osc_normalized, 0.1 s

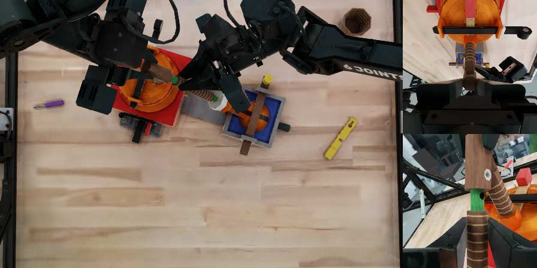R 114 38 195, -41 89 -22, 83 26 -49, 18. L 128 94 248, -19 -62 -76, 95 -30 0, 22. Camera -4 4 865, 4 1 -100, -1 -100 -1

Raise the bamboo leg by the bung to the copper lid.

[0.003, 0.014, 0.016, 0.000, 0.000, 0.000, 1.00, 0.000, 0.000, 0.000, 0.000, 0.000, 0.000, 1.00]
